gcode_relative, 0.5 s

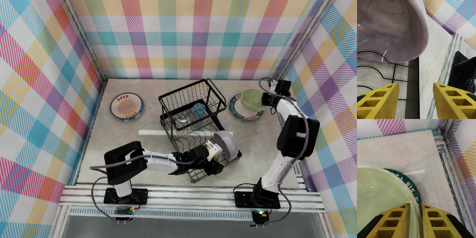R 518 -428 120, 67 -13 -74, -17 -98 1, 12. L 146 -129 101, 19 -83 -52, -78 -45 44, 41. Camera -148 49 962, 53 2 -85, 3 -100 -1

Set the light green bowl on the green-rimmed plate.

T1 G91 G1 X21.3 Y17.9 Z-21.5 A0.6 B-4.8 C5.7 S0.0
T2 G91 G1 X11.2 Y-25.6 Z13.1 A-2.1 B-1.1 C0.6 S41.7
